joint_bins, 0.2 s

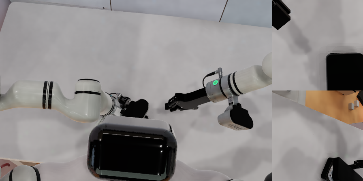R joints 33 80 -126 -76 -70 -61 6, 300 -89 123, -3 69 -72, -6 72 69, 13. L joints -52 -99 150 98 142 68 -151, 304 54 45, 28 -15 -95, -83 45 -32, 60. Camera -64 -15 1017, 42 3 -91, 7 -100 0

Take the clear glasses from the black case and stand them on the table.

143 132 122 129 120 128 141 50 155 147 146 150 167 94 139 213
